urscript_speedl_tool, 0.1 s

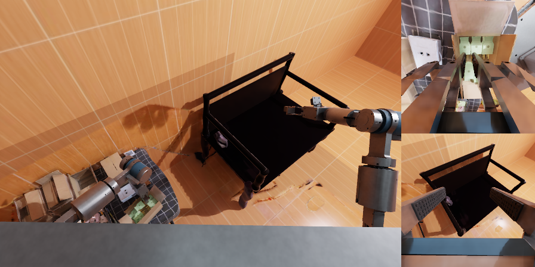R 407 581 580, 0 65 76, 100 1 -1, 93. L -283 974 322, -4 100 -5, 73 0 -68, 14. Base. Camera 1049, 0 79 61, 100 0 0

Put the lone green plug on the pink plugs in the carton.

speedl(in_tool([0.000, 0.000, 0.000, 0.00, 0.00, 0.00]), a=5) # right
rq_move(2) # right
speedl(in_tool([0.006, -0.037, 0.039, 0.00, 0.00, 0.00]), a=5) # left
rq_move(255) # left
set_base([0.000, 0.000, 0.00])
